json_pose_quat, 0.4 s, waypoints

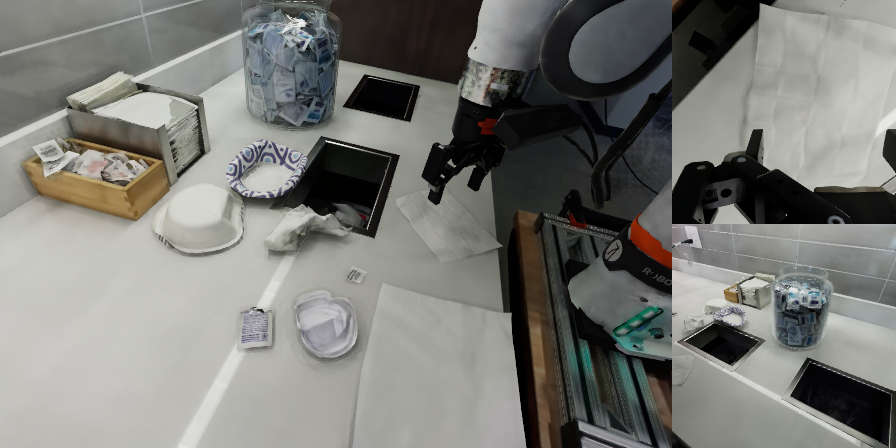R 302 -24 59, -5 1 -100, 65 76 -2, 87. Camera 364 510 401, 18 -73 -66, -94 -33 11
{"arm": {"position": [0.302, -0.024, 0.059], "rotation": [0.024, -0.346, -0.938, 0.002], "gripper": 0.087}}

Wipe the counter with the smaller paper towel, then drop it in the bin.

{"arm": {"position": [0.305, -0.022, 0.008], "rotation": [0.006, -0.410, -0.912, 0.011]}}
